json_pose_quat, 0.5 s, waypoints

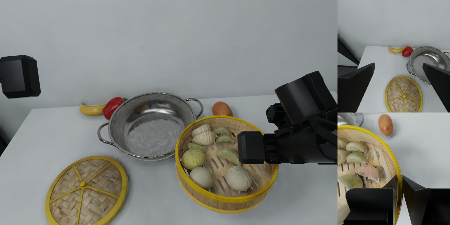R 303 -205 139, 53 6 -85, -3 -100 -9, 5. L 357 306 335, 76 3 -65, 3 -100 -1, 86. Camera 35 3 549, 71 3 -70, -3 -100 -8
{"right": {"position": [0.303, -0.205, 0.139], "rotation": [0.038, -0.961, 0.028, -0.272], "gripper": 0.005}, "left": {"position": [0.357, 0.306, 0.335], "rotation": [0.011, -0.907, -0.013, -0.421], "gripper": 0.086}}

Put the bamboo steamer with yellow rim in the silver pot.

{"right": {"position": [0.423, -0.117, 0.176], "rotation": [0.041, -0.960, 0.029, -0.276], "gripper": 0.000}}
